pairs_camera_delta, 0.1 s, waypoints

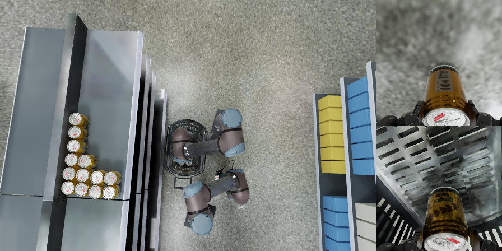R 3 131 2363, 28 -45 85, -90 -44 7, 70. L 269 492 2343, -49 29 82, 31 94 -15, 65. Camera 1300, 0 -16 -99

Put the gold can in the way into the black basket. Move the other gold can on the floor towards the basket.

R: position x=-2 y=-1 z=-11 rotation rx=+0.0 ry=-0.2 rz=+0.0 grip=+17 | L: position x=+1 y=-3 z=-13 rotation rx=+0.0 ry=+0.2 rz=+0.2 grip=+22
